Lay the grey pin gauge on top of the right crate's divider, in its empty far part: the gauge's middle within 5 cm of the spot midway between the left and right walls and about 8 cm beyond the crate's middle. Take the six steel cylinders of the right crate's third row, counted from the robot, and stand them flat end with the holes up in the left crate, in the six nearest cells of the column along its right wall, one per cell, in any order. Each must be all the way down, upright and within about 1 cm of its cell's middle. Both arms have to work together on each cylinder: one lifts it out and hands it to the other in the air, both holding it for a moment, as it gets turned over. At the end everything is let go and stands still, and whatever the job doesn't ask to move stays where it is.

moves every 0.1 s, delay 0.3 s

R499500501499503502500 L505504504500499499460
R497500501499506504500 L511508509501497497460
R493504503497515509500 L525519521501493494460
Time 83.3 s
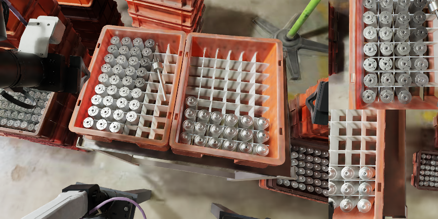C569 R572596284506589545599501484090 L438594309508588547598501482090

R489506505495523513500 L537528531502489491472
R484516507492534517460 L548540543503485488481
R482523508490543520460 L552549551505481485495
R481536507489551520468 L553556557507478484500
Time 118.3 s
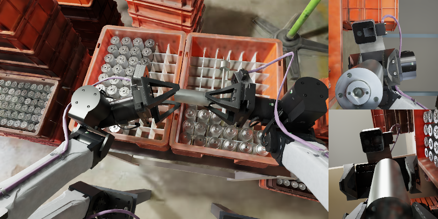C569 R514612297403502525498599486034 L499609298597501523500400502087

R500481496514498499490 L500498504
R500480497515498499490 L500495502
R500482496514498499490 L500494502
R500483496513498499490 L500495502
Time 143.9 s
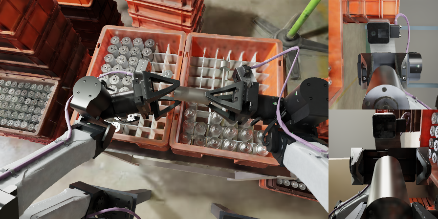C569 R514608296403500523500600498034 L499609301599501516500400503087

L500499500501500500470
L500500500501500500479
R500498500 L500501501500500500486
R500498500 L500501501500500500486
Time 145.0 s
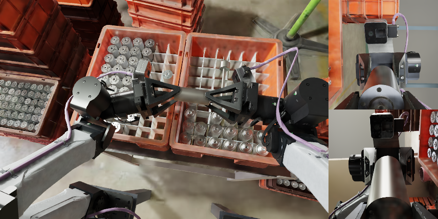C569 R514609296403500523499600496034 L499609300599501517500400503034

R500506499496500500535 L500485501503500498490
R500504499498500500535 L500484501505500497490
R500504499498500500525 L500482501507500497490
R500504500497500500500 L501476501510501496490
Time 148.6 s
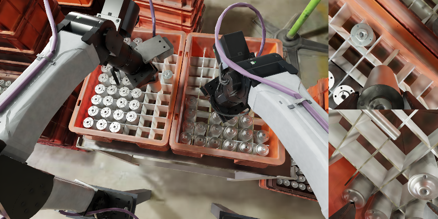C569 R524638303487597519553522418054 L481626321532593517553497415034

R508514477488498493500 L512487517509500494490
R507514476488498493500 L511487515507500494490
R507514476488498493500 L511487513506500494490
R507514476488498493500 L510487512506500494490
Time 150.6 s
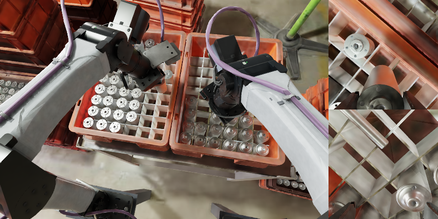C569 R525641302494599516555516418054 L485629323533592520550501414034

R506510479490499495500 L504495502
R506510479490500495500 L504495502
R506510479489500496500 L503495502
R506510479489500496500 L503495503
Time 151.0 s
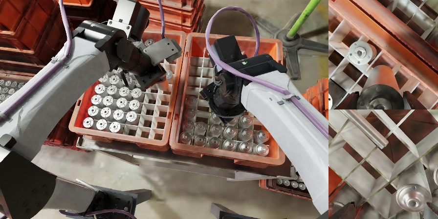C569 R525641302494599516555516418054 L486628324535591522550502413034

R506510479490500496500 L503495503
R506510480490500496500 L503495502
R506510479489500496500 L503495502
R506510479489500496500 L503495502
R506510479490500496500 L504495502
R506510479490500496500 L503495502
R500500500500500500500 L500500500500500500490
L500500500
hold
R502502492496500499500
R503503489495500498500
R503503488495500498500 L500499501
R503503488495500498500 L501496501501500499490
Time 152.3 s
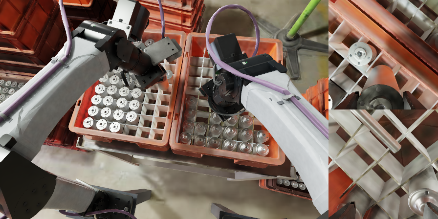C569 R524640305493598520555521419054 L486628324535591522550502413034

R503503488494500498500 L502495502
R503503488494500498500 L502496502
R503503488495500498500 L502495502
R503503488495500498500 L502496501
R503503488494500498500 L502497501
R503503488494500498500 L502497501
R503503488495500498500 L502497501
R503503488495500498500 L501497501
R503503488495500498500 L502497501
R503503488494500498500 L502497501
R503503488495500498500 L502497501
R503503489495500498500 L501497501
R503502490495500499500 L501497501
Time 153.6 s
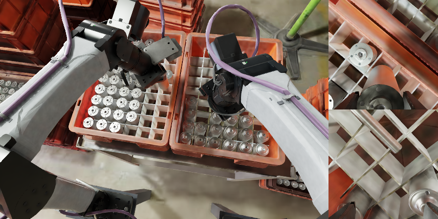C569 R524640305493598520555521419054 L486628324536591522550502413034

R503502490495500499500 L501497501
R502502491496500499500 L501497501
R502502491496500499500 L501497501
R502502491496500499500 L501497501
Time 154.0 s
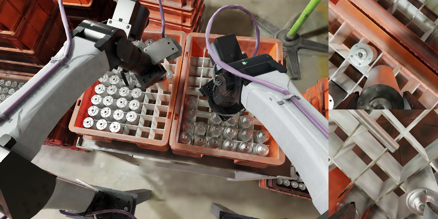C569 R525640305493598519555520419054 L486628324536591522550502413034

R502502491496500499500 L501497501
R502502491496500499500 L501498500
R502502491496500499500
R502502492496500499500
R502502494
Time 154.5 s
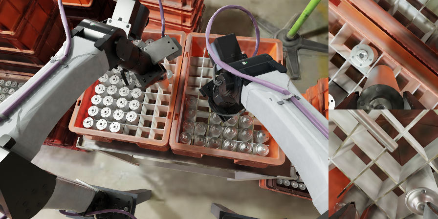C569 R525640304493598519555519419054 L486627325536591523550502413034

R501501496
hold
hold
R502503494497500499500
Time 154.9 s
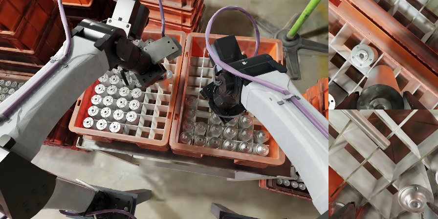C569 R525641303494598516555517418054 L486627325536590523550502413034

R504508484492500497500
R506510480490500496500
R505510482491500496500
R504509487493500497500
R502508492495500497500
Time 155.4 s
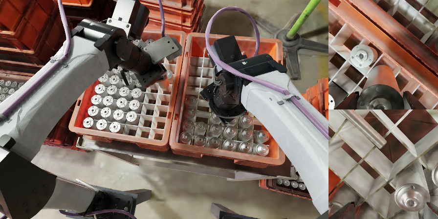C569 R525641301495599514556515418054 L486627325536590523550502413034

R502508494496500498500
R501508495497500498500
R501507496497500498500
R501507496497500498500
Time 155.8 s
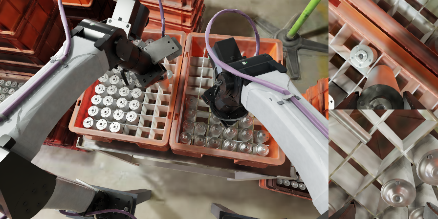C569 R526641299496599510556511418054 L486627325536590523550502413034

R501507496497500498500
R501507496497500498500
R501508496497500498500
R501507496497500498500
R502505497
R502504497
R502504498
R502504498
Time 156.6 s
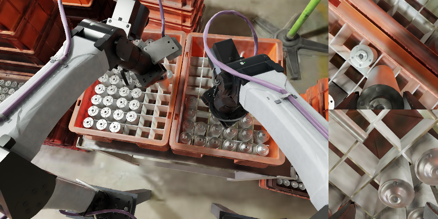C569 R526642298496600509556509418054 L486627325536590523550502413034

R502503498
R502503498
R502504498
R502503498
R502503498
R501503498
R502503498
R502503498
R502507498498500498500 L500504500
R502511497497500498500 L501507500498500501490
R502518497494500497500 L501513500497500502490
R502523496492500497500 L501518500495500503490
R502522496493500497500 L501523501494500503490
R502518497494500498500 L501527501492500504490
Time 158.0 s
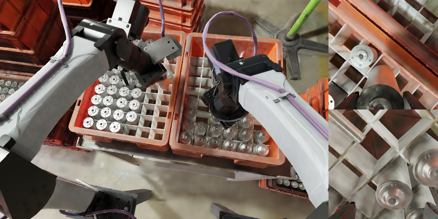C569 R526643298497600507556507418054 L486627325536590523550502413034

R501510498497500499500 L500527501492500504490
R501507498 L500526501493500504490
R500505498498500499464 L501523501493500504490
R500505498498500500464 L500523500493500505490
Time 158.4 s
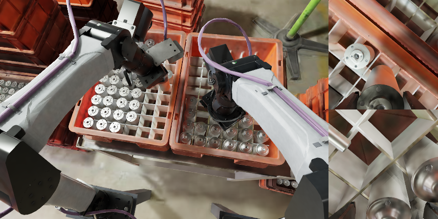C569 R527649297500600500556501417054 L487632325534592519550499413034

R500505499498501500481 L500525500492500505490
R500505498498501500485 L499524499493500505490
R499501501500501500485 L498515501495499504490
R498498503502500501485 L498509501496499504490
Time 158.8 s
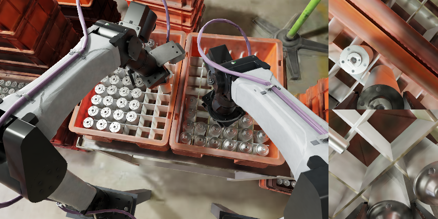C569 R527649297500600500556500417034 L488636326533593515549497413034

R498496505 L498507502496499503490
R497494507504500501490 L497507502497500503490
R497494507504500501490 L497506500497500503490
R497494507504500501490 L496502500497500503490
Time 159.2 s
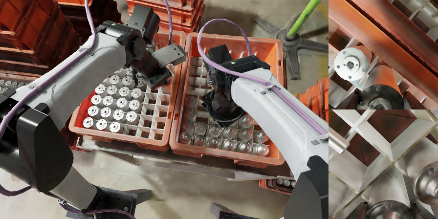C569 R527649297500600500556500417034 L488639326532594513550495413034

R497494507504500501490 L497499500497500503490
R497494507504500501490 L496501500497500503490
R497494507504500501490 L496504500497500503490
R497495506503500501490 L496507500497500503490
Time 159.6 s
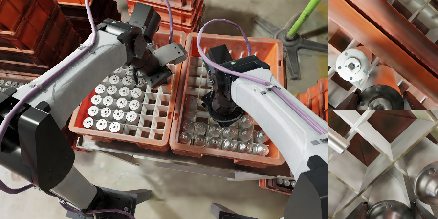C569 R527649297500600500556500417034 L488638327532594512550494413034

R498495506503501501490 L497508499497500503490
R498495505 L497508499497500503490
R498495505 L496508500497500503490
R499495504 L496508500497500503490
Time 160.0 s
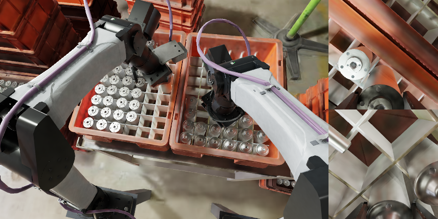C569 R527649297500600501557500418034 L488637327532594512550494413034

R499495504 L496508499497500503490
R499495504 L497508499497500503490
R499495504 L497508499497500503490
R498495504 L496508499497500503490
R499495504 L496508500497500503490
R499495504 L496508500498500503490
R499495504 L496508499497500503490
R499493504503500502490 L496514499499500503490
R498491504504500502490 L496519498500500502490
R498491504503500502490 L495527497502500502490
R499491504503500502490 L495532497504500501490
R499491504503500502490 L495527498505500501490
R498491504503500502490 L496519499506500500490
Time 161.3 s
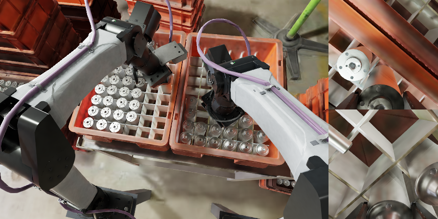C569 R527649298500600501556501417034 L488639327532594512550494413034

R498491504503500502490 L496513499505500501490
R498491504503500502490 L497510499504500501490
R498491504503500502490 L497514499
R498491504503500502490 L496518498
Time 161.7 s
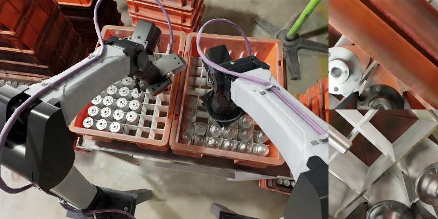C569 R527649298500600501556501417034 L488648326532594514550496413034

R498491504503500502490 L496518499
R498491504503500502490 L496518499
R499492504503500502490 L496518499
R499493504503500501490 L496518499
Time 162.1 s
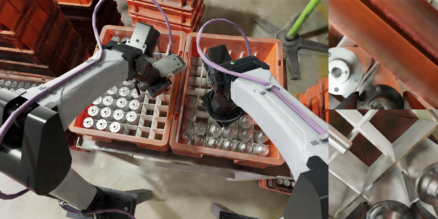C569 R527649298500600501556501417034 L488648326534593517550498413034

R499496504 L496518499
R499498504 L496518499
R499498505 L497512499499500503514
R499498504 L497505499499500503511
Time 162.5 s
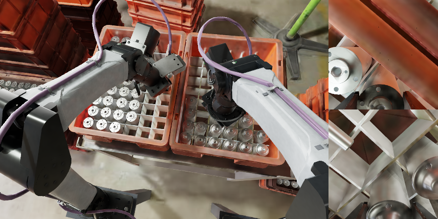C569 R527647297500600502556501417034 L488648326534593517550498413034

R498498504 L496494499498500503508
R498499504 L498484495497501502500
R499484502 L496465495497501503500
R500470499500500501490 L494450495497500503500
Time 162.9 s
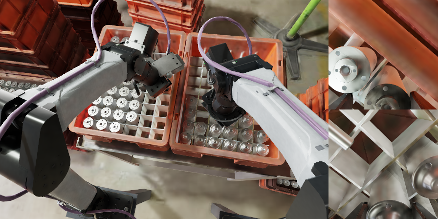C569 R527647297500600502556501417034 L487648327533592520550500414044

R500447499 L491439493497498501500
R500432499 L487438484495495500500
R500425499501501501490 L485450472491489495500
R500425500502501502490 L483461467487483491500
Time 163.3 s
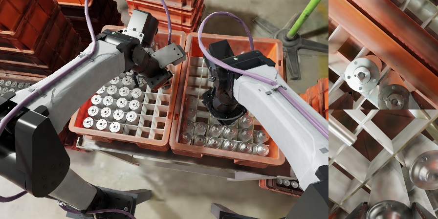C569 R527642297500600501556501417034 L489637330536591523550502413044

R502442494503503506490 L485479464485476482540
R504463487501505510490 L489492465485471475540
R502487488506506520490 L494504464482468467526
R499495497515508528490 L499504471483466460505
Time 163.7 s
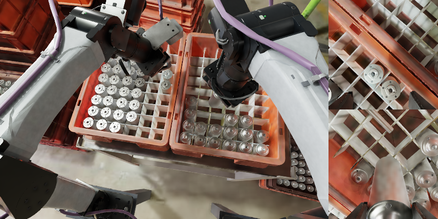C569 R524616303495599513556514418034 L489617329544585531557500418052

R493496510528507537490 L503500478482468455500
R484491523538504543490 L505496482482470452500
R478484536546498546490 L507493485481476451500
R475476544552493546490 L507492485480480451500
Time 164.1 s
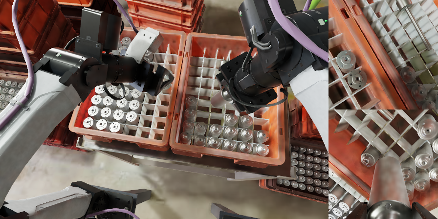C569 R527609297480596521546528416034 L487616318560572537574470439087

R474466548556486542490 L507491485478487452500
R474458546562481539490 L506490484478491453500
R476453540566475534490 L505489485477497456500
R479449532571470531490 L504488486477501459500
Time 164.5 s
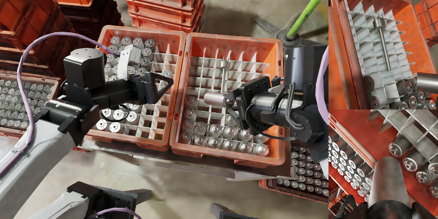C569 R526614298450570551521567429034 L488616310580541544557425468087

R481449524571468525490 L503487490480504466500
R483451517572465520490 L503490492481505471500
R486459509566467515490 L503495494483506479500
R488465500561468510490 L502498496485506484500
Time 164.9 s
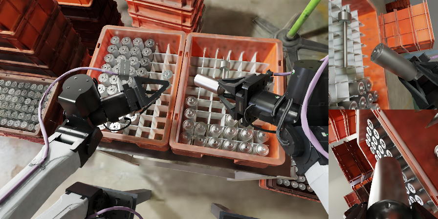C569 R523612305437545563510585448034 L490614306590517541526405484087

R486473484551466508490 L509501496489507490500
R484480471542464506490 L515505494491508495500
R481489457533461505490 L521507492492510499500
R479498447523459504490 L524507491493511500500
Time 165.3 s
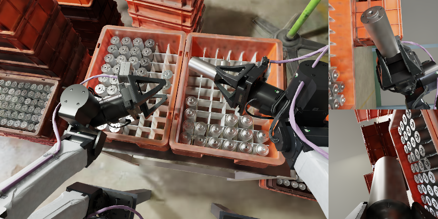C569 R521609312426521564503596472034 L491610304595501532503400495087

R481501450515464502490 L518502498493508501500
R485502458511471501490 L511499502494506502500
R492502473509482500490 L504501505494502502500
R496506484507489499490 L501507506492500503500
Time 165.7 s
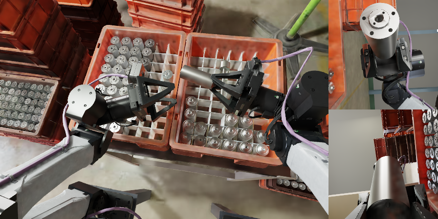C569 R517608304409504542499599489034 L497609299598498520499400497087

R499508491505495499490 L500512505491499503500
R500509495505497499490 L500512506491498503500
R500508497504498500490 L500511507492498503500
R500508497504499500490 L500511507492497503500
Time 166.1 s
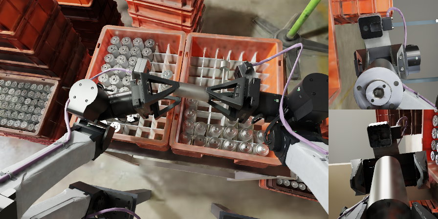C569 R514606297403501525499600494034 L499606299599497515498400495087

R500508498504499500490 L500511507492497502500
R500509498504499499490 L500510507492497502500
R501510498503499499490 L500510507493497502500
R501510499503499499490 L500510507493497502500
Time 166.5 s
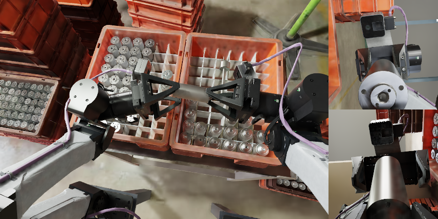C569 R514606297403500524499600495034 L499606299599498514498400496087

R501508499504499499490 L500510507493497502500
R500507499504499499490 L500510507493497502500
R500506499505499500490 L500510507493497502500
R501505499505499500490 L500510507494497503500
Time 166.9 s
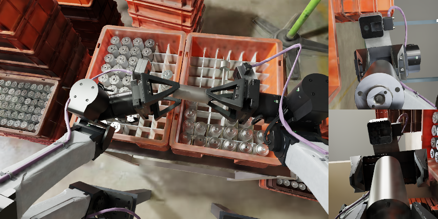C569 R514606296403501524499600494034 L499606299599498514498400496087

R501505499505499500490 L500510507494497503500
R501508498504499499490 L500510507494497503500
R500509498503499499490 L500510507494497502500
R500509499503500499490 L500510507494497502500
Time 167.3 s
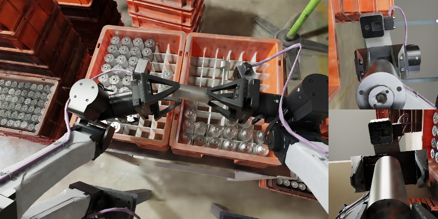C569 R514606296403500524499600495034 L499606299599498514498400497087

R501507499504500499490 L500509507494497502500
R501506499505500499490 L499509507494497502500
R501505499505500499490 L500509507494497502500
R501505499505500499490 L500509507494497502500
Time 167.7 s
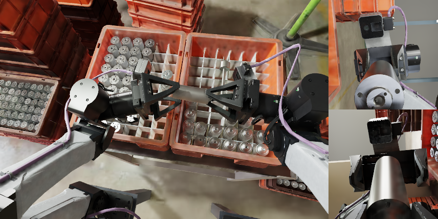C569 R514607296403501524499600493034 L499607299599498514498400497087

R501504499505500499490 L500509507494497502500
R501504499506500500490 L499509507494497502500
R500503499506500500490 L500509507494497502500
R500504499506500499490 L500508506495498502500
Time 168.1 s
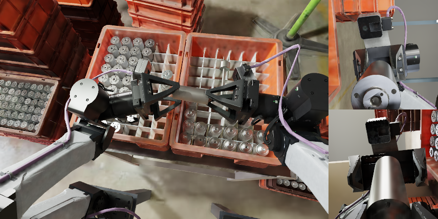C569 R514607296403501524499600492034 L499607299599498514498400497087

R501507499504500499490 L500508506495498502500
R501508499504500499490 L500507506496498502500
R501506499505500499490 L499508505496498502500
R501505499505500499490 L499508505496498502500
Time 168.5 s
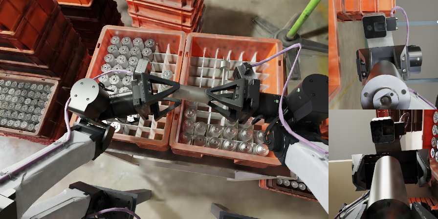C569 R514606296403501524499600494034 L499607299599499514499400498087

R501505499505500499490 L499508505496498502500
R501505499505500500490 L500507505496498502460
R500504499506500499490 L500507505497498501460
R501504499506500499490 L500506505497498501460
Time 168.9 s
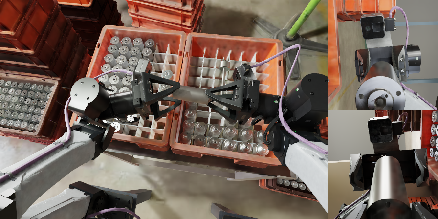C569 R514607296403501524499600493034 L499607299599499514499400499087

R501506499504500499490 L499506505497498501470
R501505499505500500490 L499506505497498501479
R500505499505500499490 L499507505497498501486
R501505499505500499490 L500507505497498501486
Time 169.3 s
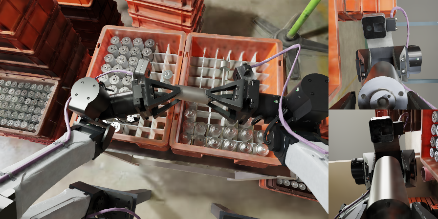C569 R514607296403501524499600493034 L499607299599499514499400499037

R501505499505500499490 L500507505496498502486
R501508499502500500490 L499500505497497500490
R500512499500500500490 L499493505497497499490
R501511499 L499493505497498499490
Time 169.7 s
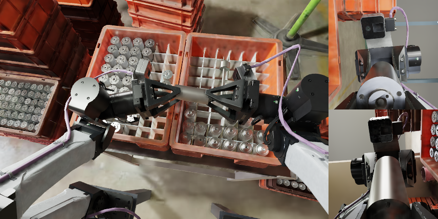C569 R514607296403501524499600493034 L500607299599499514499400499033

R501511499 L499493505498498499490
R501511499 L499494505498498499490
R500511499 L500494505498498499490
R501511499501500500535 L500494505498498499490
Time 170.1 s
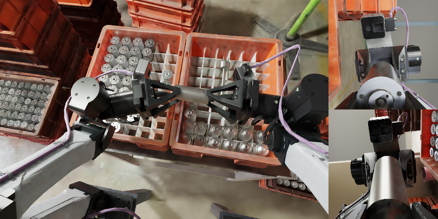C569 R514607296403501524499600493034 L500607299599499514499400500033

R501511499501500500535 L499494505498498499490
R501512499500500500524 L499492505
R500515499497499500500 L499488505504497498490
R500516499495500500500 L500485505506497497490
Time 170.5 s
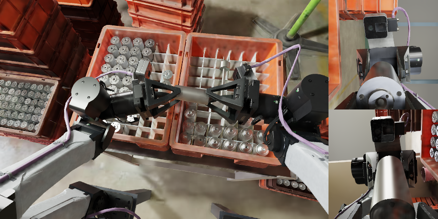C569 R514606296403501524499600495055 L500608299599501514500400503033

R500516499495500501500 L499484505507498497490
R505516499495502501500 L495483506507498497490
R509515498495504501500 L491483506507498497490
R515517497494507501500 L485483507507499497490
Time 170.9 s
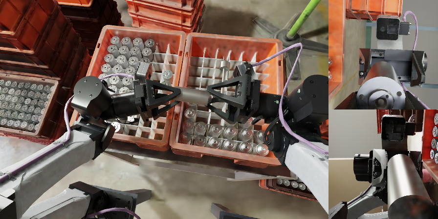C569 R514606296403500523500600498067 L499610299599503515501400508034

R520516496494509501500 L480483508508499497490
R517515496493509501500 L482483507510498499490
R512515497492508501500 L487483505513498501490
R508517498488508501500 L491483505517496505490
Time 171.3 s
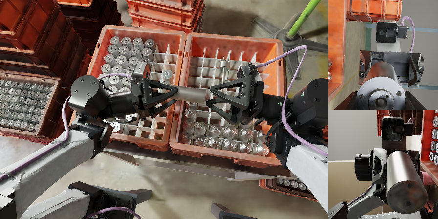C569 R516606296404500527500600499067 L497610301599502517501400509034

R507520501485510501500 L491481507521494508490
R509522503481515500486 L489479512527492513490
R511524504477518499486 L486479518530490518490
R514526506472522495492 L484481521533491525490
